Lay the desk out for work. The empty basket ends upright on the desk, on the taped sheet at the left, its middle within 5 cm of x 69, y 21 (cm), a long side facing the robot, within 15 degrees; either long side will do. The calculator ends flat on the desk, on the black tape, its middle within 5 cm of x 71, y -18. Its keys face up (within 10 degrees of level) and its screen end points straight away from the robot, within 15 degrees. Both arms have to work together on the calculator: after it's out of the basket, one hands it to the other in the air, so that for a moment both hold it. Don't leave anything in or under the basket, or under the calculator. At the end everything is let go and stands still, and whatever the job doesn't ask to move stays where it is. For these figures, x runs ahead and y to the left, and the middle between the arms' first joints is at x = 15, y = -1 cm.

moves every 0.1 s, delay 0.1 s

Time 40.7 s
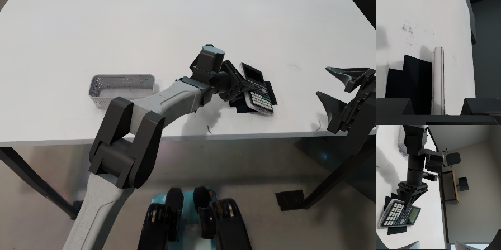C554 R573602353430519569506406532055 L550646388570543557551414504018

L500506500
L500506499
L499506499
L499506499
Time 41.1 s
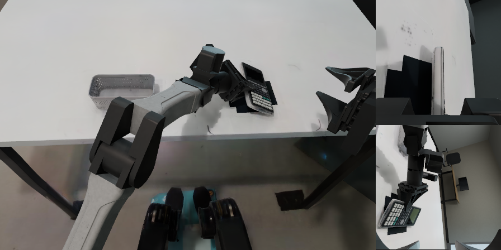C554 R573602353430519569506406532055 L550646388570543557550414503018

L499505499
L499505499
L499505499
L499505499
L499505499
L499505499
L499505499
L499505499
L499505499
L499504499
L499504499
L499504499499500501540
L499504499499500501540
L499504499499500501539
L500495499500500500518
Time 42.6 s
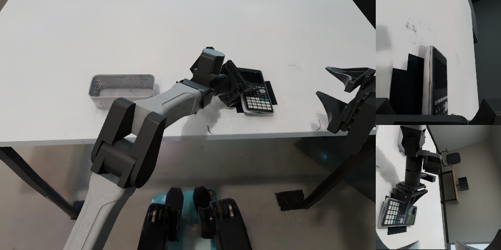C554 R573602353430519569506406532055 L550647388571543556550414502051

L500500500500500500500
L500500500
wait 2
L491499500
L483498500
L474498500
L467498498
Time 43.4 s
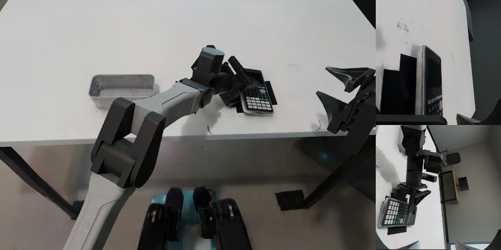C554 R573602353430519569506406532055 L551646387573540555549413500060

L457495496
L446493495496498503500
L440480486495498503500
L438467478496498502500
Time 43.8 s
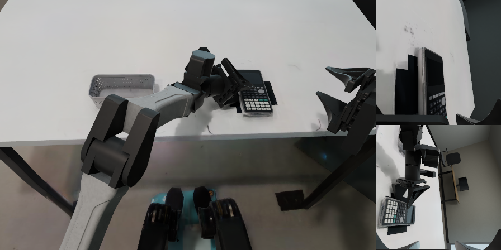C554 R573602353430519569506406532055 L544646386574539555548412497058

L441456471497498502500
L449444467
L463439471502501498500
L474435475505502496500
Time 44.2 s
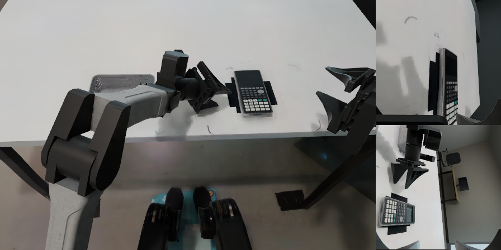C554 R573602353430519569506406532055 L527644378569547555553415506059

L484443484506502495500
L489455489505501496500
L492465492504501496500
L492470493503501496500
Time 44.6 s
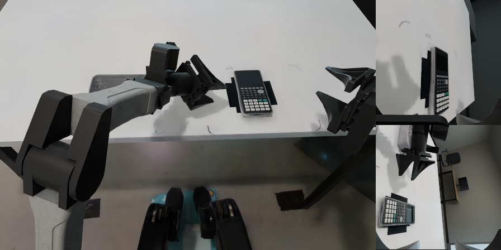C554 R573602353430519569506406532055 L524636375570545555552415504059

L492469494503500496500
L492467495504500496500
L493466496504500496500
L496468498505500496500
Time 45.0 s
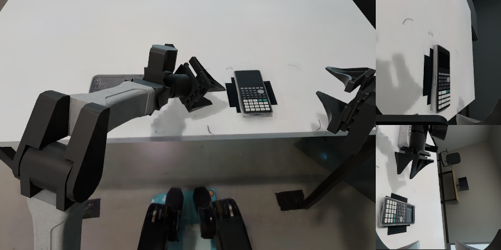C554 R573602353430519568506406532055 L522636374571546554552415505059

L499476499504500497500
L501488499
L502499500
L502504501
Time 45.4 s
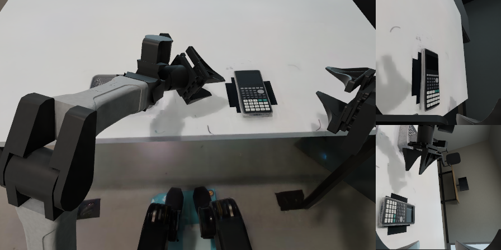C554 R573602353430519568506406532055 L521628373572541556550413500059

L501504501
L501504501
L501504501
L501504501
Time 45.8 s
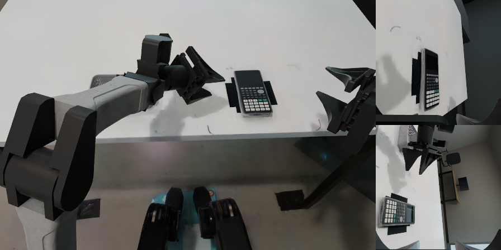C554 R573602353430519568506406532055 L521628373572541556549413501059

L501504501
L501504501
L501504501
L501504501
L501504501
L500504501
L500504501
L500504502
L500504501
L500504501
L500503501
L500502501
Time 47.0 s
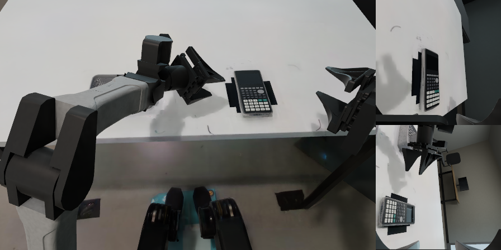C554 R573602353430519568506406532055 L522628373572541556549413501059

hold
hold
hold
hold
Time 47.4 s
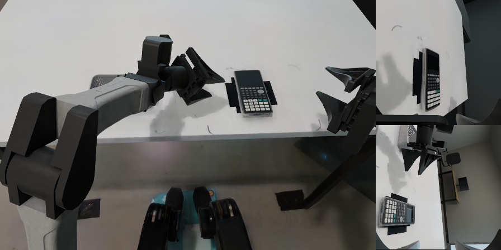C554 R573602353430519568506406532055 L522629373572542556549413501059

hold
hold
hold
hold
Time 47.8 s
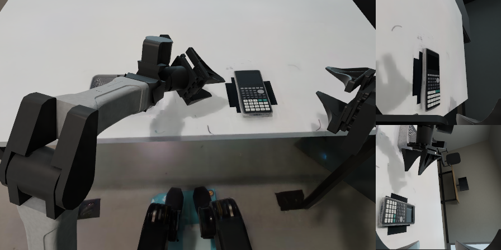C554 R573602353430519568506406532055 L522629373572542556549413501059

done
